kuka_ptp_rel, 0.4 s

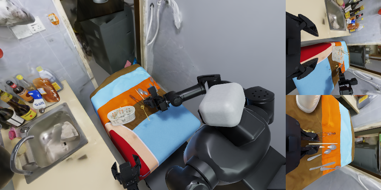R joints -59 -28 90 -93 -98 2 -64, 553 -50 34, 71 -2 -71, -3 -100 0, 15. L joints 57 7 50 -162 28 50 -33, 263 338 179, 77 -21 -60, -27 -96 -1, 92. Camera 84 341 1032, 44 -34 -83, -61 -79 0

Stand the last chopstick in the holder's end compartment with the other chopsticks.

R: PTP_REL {A1 0.02, A2 2.85, A3 0.34, A4 7.33, A5 0.15, A6 0.25, A7 4.61}
R: GRIP(14.1)
